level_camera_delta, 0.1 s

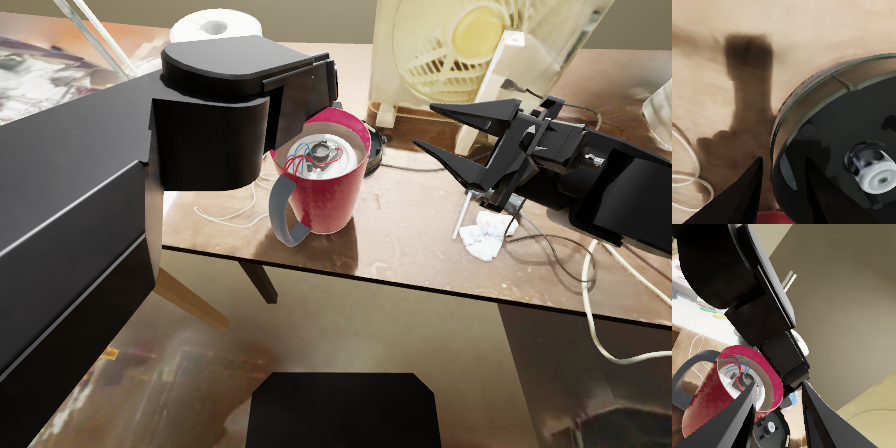R 98 210 238, -85 0 52, 40 -64 65, 34. L -33 498 503, 2 100 -1, 99 -2 16, 33. Base. Camera 534, 0 86 51, 100 0 0

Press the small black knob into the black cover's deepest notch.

R500500500500500500501 L500500500500500500501
